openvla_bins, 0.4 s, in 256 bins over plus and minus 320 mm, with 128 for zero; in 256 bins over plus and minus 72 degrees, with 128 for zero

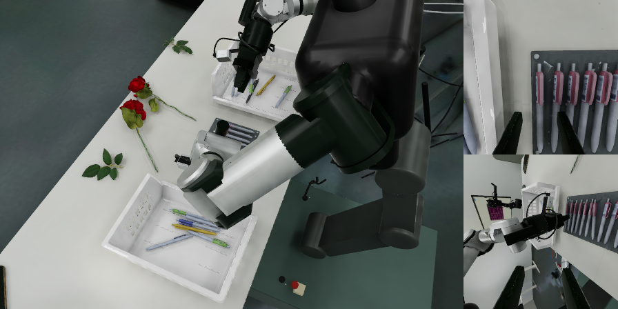R 26 -205 1006, -33 95 1, 20 6 98, 46. L -83 95 1101, -19 48 86, 38 -77 51, 44. Camera 1007, 0 -55 -84

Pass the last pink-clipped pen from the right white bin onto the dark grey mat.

129 126 128 128 128 128 138 128 128 127 128 128 128 136
